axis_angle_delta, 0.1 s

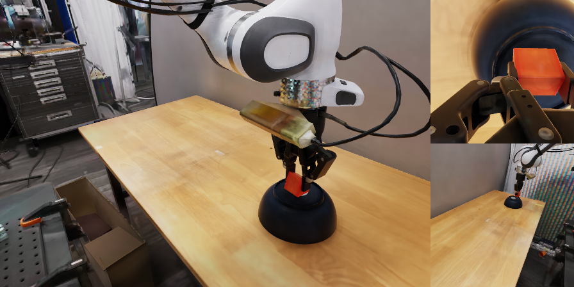R 642 -211 108, 1 0 -100, 1 100 0, 39. Camera 274 -529 443, 44 77 -46, 85 -52 -6

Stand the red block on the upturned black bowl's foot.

position: 1.4 0.9 0.3; rotation: 0.19 0.97 -0.17 0.8; gripper: 0.0
